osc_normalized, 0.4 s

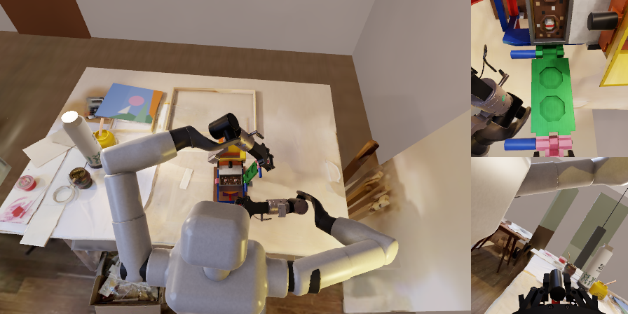R 240 -24 200, -21 95 22, 86 8 50, 19. L 396 -148 289, 7 -63 -77, 100 10 1, 40. Camera -195 -36 1152, 57 1 -82, 6 -100 3

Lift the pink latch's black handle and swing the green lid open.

[0.000, 0.000, 0.000, 0.000, 0.000, 0.000, 0.82, 0.002, 0.002, 0.001, 0.000, 0.000, 0.000, -0.60]
